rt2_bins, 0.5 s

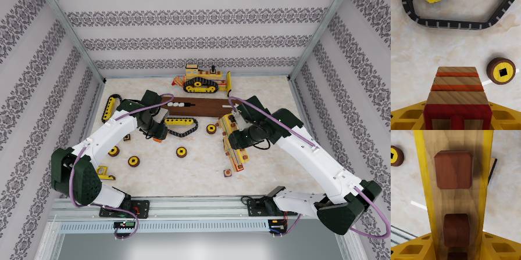R 209 -153 205, 24 25 -94, 36 -92 -15, 31. L 285 165 135, 18 -15 -97, -36 -93 7, 31. Camera -102 2 848, 49 1 -87, -1 -100 -1

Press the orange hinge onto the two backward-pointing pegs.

0 134 132 128 122 105 189 255 112 101 152 116 86 78 254
